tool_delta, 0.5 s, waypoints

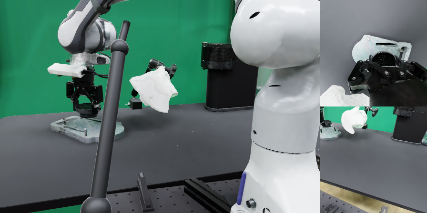R -259 300 977, 0 100 0, -88 0 48, 78. Camera 380, 0 27 96, 100 -2 0

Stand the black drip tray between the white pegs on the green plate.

R498504529500500500460
